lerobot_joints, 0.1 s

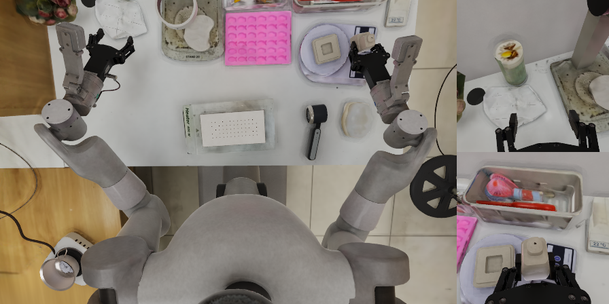R joints -16 11 22 -117 -2 45 35, 440 -319 112, 81 16 -56, 19 -98 -1, 35. L joints 1 10 -23 -116 23 54 -58, 466 320 160, 78 -20 -59, -26 -97 -1, 71. Camera 304 -2 863, -19 5 -98, -2 -100 -5
{"right_j1.pos": -15.9, "right_j2.pos": 11.3, "right_j3.pos": 21.9, "right_j4.pos": -116.7, "right_j5.pos": -1.6, "right_j6.pos": 45.2, "right_j7.pos": 35.0, "right_grip.pos": 49, "left_j1.pos": 1.3, "left_j2.pos": 10.0, "left_j3.pos": -23.3, "left_j4.pos": -115.6, "left_j5.pos": 22.9, "left_j6.pos": 53.8, "left_j7.pos": -57.5, "left_grip.pos": 100}

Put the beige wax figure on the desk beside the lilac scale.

{"right_j1.pos": -13.9, "right_j2.pos": 16.1, "right_j3.pos": 28.6, "right_j4.pos": -109.5, "right_j5.pos": 0.8, "right_j6.pos": 42.6, "right_j7.pos": 38.5, "right_grip.pos": 0, "left_j1.pos": 1.3, "left_j2.pos": 10.0, "left_j3.pos": -23.3, "left_j4.pos": -115.6, "left_j5.pos": 22.9, "left_j6.pos": 53.8, "left_j7.pos": -57.5, "left_grip.pos": 100}
